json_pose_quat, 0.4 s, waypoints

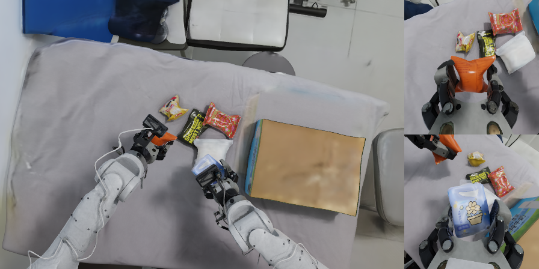R 457 98 151, 52 53 -67, 71 -70 0, 83. L 532 276 131, 57 -27 -77, -43 -90 0, 68. Camera 509 142 1334, 4 0 -100, 19 -98 0
{"right": {"position": [0.457, 0.098, 0.151], "rotation": [0.158, -0.842, -0.354, -0.376], "gripper": 0.083}, "left": {"position": [0.532, 0.276, 0.131], "rotation": [0.073, 0.918, -0.210, 0.329], "gripper": 0.068}}

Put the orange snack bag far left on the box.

{"right": {"position": [0.492, 0.002, 0.180], "rotation": [0.099, -0.887, -0.216, -0.396], "gripper": 0.078}, "left": {"position": [0.548, 0.176, 0.195], "rotation": [0.065, 0.921, -0.189, 0.335], "gripper": 0.062}}
